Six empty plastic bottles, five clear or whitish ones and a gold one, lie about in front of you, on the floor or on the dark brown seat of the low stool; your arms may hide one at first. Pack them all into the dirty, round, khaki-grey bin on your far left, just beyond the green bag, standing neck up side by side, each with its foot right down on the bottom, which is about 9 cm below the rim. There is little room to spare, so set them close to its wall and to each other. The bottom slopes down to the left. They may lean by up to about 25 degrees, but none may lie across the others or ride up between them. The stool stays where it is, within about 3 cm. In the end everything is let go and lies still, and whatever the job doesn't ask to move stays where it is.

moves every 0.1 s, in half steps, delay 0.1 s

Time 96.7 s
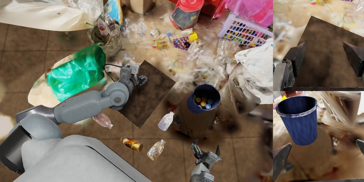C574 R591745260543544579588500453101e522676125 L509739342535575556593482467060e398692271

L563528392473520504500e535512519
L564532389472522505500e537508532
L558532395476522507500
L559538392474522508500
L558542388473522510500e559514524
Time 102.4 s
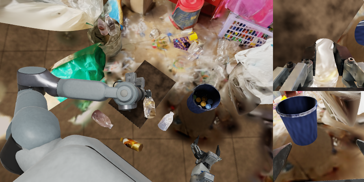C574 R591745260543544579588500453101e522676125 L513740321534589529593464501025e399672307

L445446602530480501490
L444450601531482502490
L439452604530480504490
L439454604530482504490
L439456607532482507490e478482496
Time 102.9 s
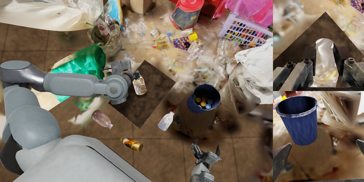C574 R591745260543544579588500453101e522676125 L499729345525580555593465508025e391664308

L436460607533482509490e484488494
L435468605531484510490
L430470608532484511490
L430474608534484513490
L430478608532486514490
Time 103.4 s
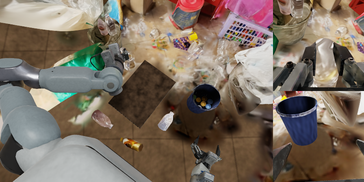C574 R591745260543544579588500453101e522676125 L480719376507558581595471513025e387660308

L429484607532486517490
L430484606533488519490e505520489
L439498590528490519490e512532486
L444508576524490520490
L458516559518490522490
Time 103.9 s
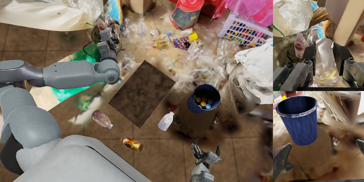C574 R591745260543544579588500453101e522676125 L463716401490533594597483516025e388663307

L470522544512492521490
L486514522505496511490
L493506507e504512492
L504498502e500508493
L504500499
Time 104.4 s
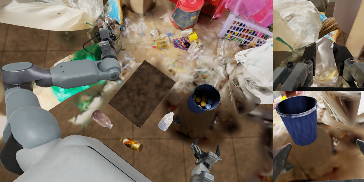C574 R591745260543544579588500453101e522676125 L459718406484527595598491519025e392666307

L504498499
L504498499
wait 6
L490526514
L480552527
L464568535
L462570537
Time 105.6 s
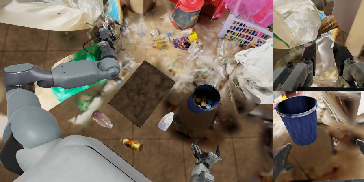C574 R591745260543544579588500453101e522676125 L458726411485527595598490518025e393669305

L465564534e516530484
L468560530e518532480
L470552526
L470546524
L476540522
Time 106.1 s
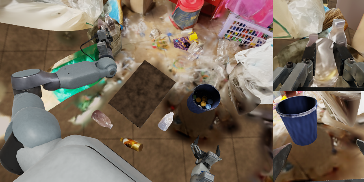C574 R591745260543544579588500453101e522676125 L452740418485527595598491518025e397675303

L479536519
L483530517
L483528514e517522486
L490516510e511518488
L490508503
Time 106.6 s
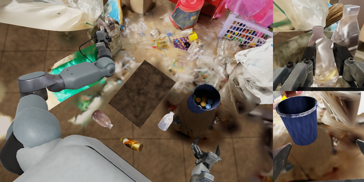C574 R591745260543544579588500453101e522676125 L449747421485527595598491518025e401678301

L496500501
hold
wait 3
L497500500500500500519
L497500500500500500519
L506480491494502502517
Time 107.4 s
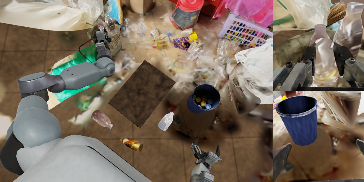C574 R591745260543544579588500453101e522676125 L449747421484527595598491519032e400678301

L517460483487502502505
L549446458480508499500
L575446437476512497500
L594456419475516493500e473486492
L603464410474518491500e484498487
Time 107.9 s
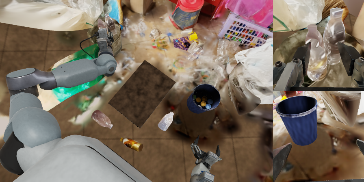C574 R591745260543544579588500453101e522676125 L460737410490544589599495513043e393673302

L601476404474518491518
L601478407477518492518
L598486406477520492512
L601490407477520492500
L600494405478518493500e528532488
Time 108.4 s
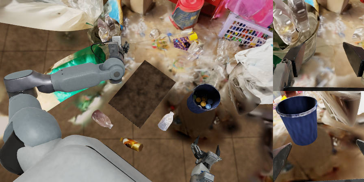C574 R591745260543544579588500453101e522676125 L481734388504562579600492501060e393673301

L601498404478520493500e536540485
L598504404477520495500
L593506407475518496500
L598508406475520496500
L595510409478522496500
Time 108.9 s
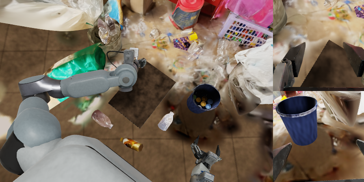C574 R591745260543544579588500453101e522676125 L508736361520578559598486485060e404682299

L593516407477522499500e561536489
L591520407477520499500e567536487
L590526409476520500500
L586530410475522503500
L586536410476524505500
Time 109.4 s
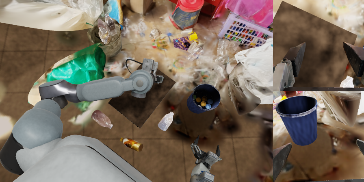C574 R591745260543544579588500453101e522676125 L531742336530589536593481469060e421689298

L581542411476524505500
L578550413474522508500
L576556414475524510500e581486528
L567570418476526515500e584478536
L557580428478526518500
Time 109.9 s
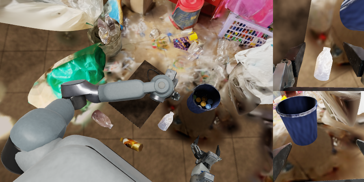C574 R591745260543544579588500453101e522676125 L550753314529595510586478455060e438690299

L542592438478522521500
L526600450479520522500e587476509
L502596474485516520500e569470518
L485586496492512520500
L480568502494506516500
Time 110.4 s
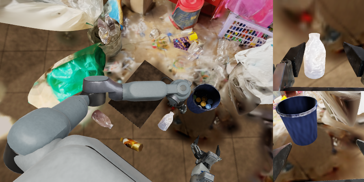C574 R591745260543544579588500453101e522676125 L557777300511599488579484441060e459685302

L482550503496504512500
L490526507499502506500e517480517
L496508505e508486514
L501500504
hold
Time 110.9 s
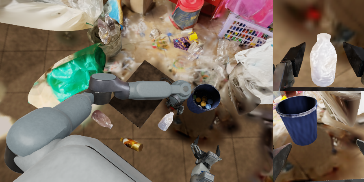C574 R591745260543544579588500453101e522676125 L555784301506599486578487439060e464683303

hold
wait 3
L501518494
L501536492
L496540491
L494536492e518484512
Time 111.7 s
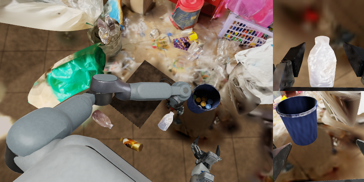C574 R591745260543544579588500453101e522676125 L556787300507599486578486440060e466683303

L497530495e520476518
L496524508
L498520504501502502460
L499516498501502502460
L499508498501500502460e512486511
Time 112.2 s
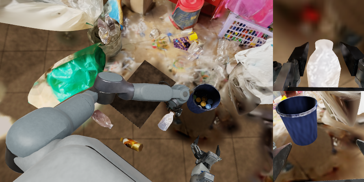C574 R591745260543544579588500453101e522676125 L556794298506599486578487439030e469680304

L498504501500500500471e508486514
L497502507503502500476
L496502505501500502476
L497500502501500502476
L495500503
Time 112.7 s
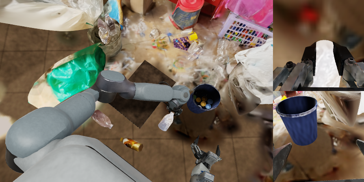C574 R591745260543544579588500453101e522676125 L556794298506599486578487439025e470679305

hold
hold
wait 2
L506476501499488491490
L511452502498478484490
L512416506499466474490
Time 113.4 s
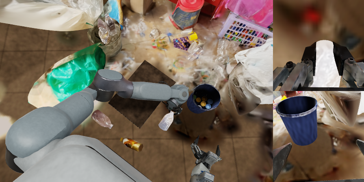C574 R591745260543544579588500453101e522676125 L556791301512599488583484447025e462679307

L515390507502456464490e381502535
L498378521510454461490
L484376529515454462490
L469384539519458467490
L457392547521460471490
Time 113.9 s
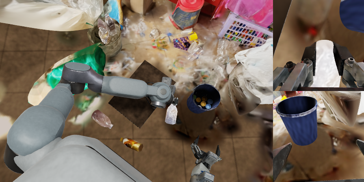C574 R591745260543544579588500453101e522676125 L552763312541590512590461482025e434679313

L446406558525464477490e407502480
L438416561526466482490e419502476
L433426565524466485490
L429432572525468490490
L425438577527472493490
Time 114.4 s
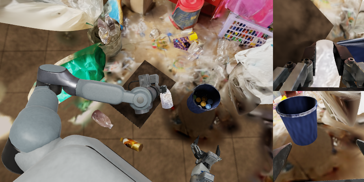C574 R591745260543544579588500453101e522676125 L537744330545577545587450499025e414677310

L422444580527474496490e451496479
L417450580526474499490e453504472
L416456579524472500490
L414460583525474504490
L414462586526476506490e466504473
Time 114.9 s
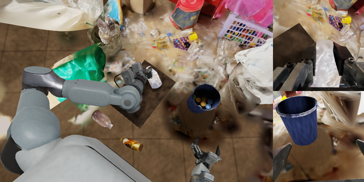C574 R591745260543544579588500453101e522676125 L515731352531562572585448508025e403675307

L411466590526478509490e468514461
L406476586522476511490
L404476590525476514490
L405476591526478516490e484514470
L405480591527480520490e488524459
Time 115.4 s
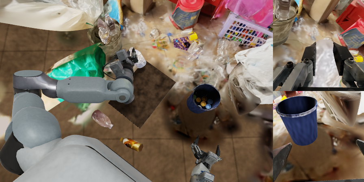C574 R591745260543544579588500453101e522676125 L490720378507541591588455513025e397675302

L401488589523478523490
L403492588522478528490
L407490587522480531490e512524479
L419498577519482533490e522536472
L425512560513480535490
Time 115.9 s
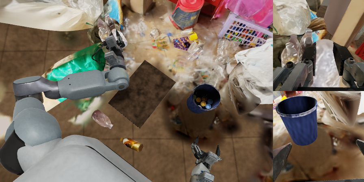C574 R591745260543544579588500453101e522676125 L468716399484520597594474521025e398680297

L447512543509484533490
L469508532505488528490e535526490
L486508515500494514490e524524485
L492510503
hold
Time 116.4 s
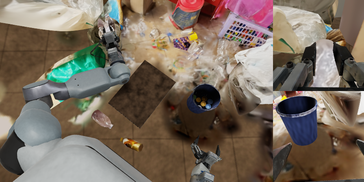C574 R591745260543544579588500453101e522676125 L460718405472512595595491529025e403685295

hold
hold
L490522510
L477544519
L472562512e515524472
L480568502e522532465
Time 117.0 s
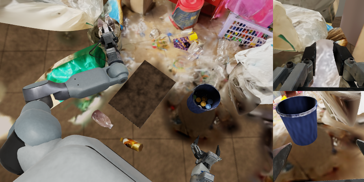C574 R591745260543544579588500453101e522676125 L457724408473511596596491528025e404686294

L485570493
L485562496
L490552497
L495548496e525522477
L498542497e527522476
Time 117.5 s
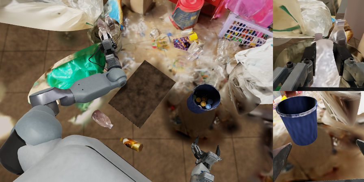C574 R591745260543544579588500453101e522676125 L455739407473512596596491528025e409691288

L491542494
L490534497
L494530499
L500516500
L503504500e511506492
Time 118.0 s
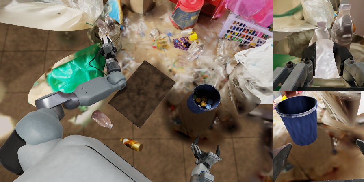C574 R591745260543544579588500453101e522676125 L453747406472512595595491529025e413694285

Le509506491
hold
hold
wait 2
L500500500500500500519
L500500500500500500519
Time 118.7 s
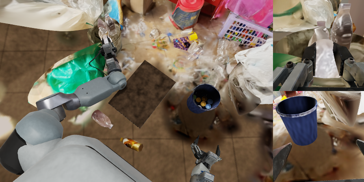C574 R591745260543544579588500453101e522676125 L454747407472512595595491529026e412694283

L505488479499502488516
L510474459500506476505
L512468420489508466500e422492435
L511470394477510465500e408484418
L513474373469510466518
